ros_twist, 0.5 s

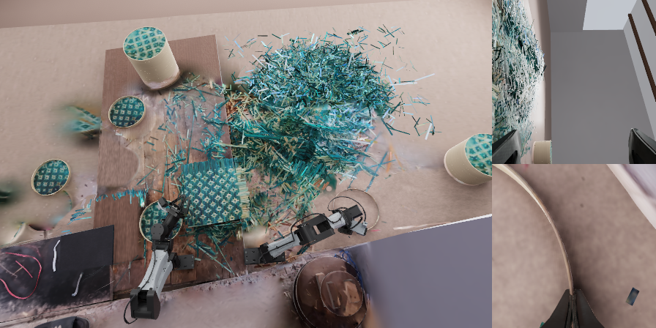R 94 -711 -41, -26 -49 -83, -88 47 1, 3. L 277 115 242, 81 -58 9, -7 6 100, 71. Camera -26 -201 1453, 34 1 -94, -8 -100 -5

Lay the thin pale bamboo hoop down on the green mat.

right_twist: {linear: {x: 0.000, y: 0.003, z: 0.072}, angular: {x: 0.01, y: -0.01, z: 0.01}}
right_gripper: {position: 0.000}
left_twist: {linear: {x: 0.000, y: 0.000, z: 0.000}, angular: {x: 0.00, y: 0.00, z: 0.00}}
left_gripper: {position: 0.070}
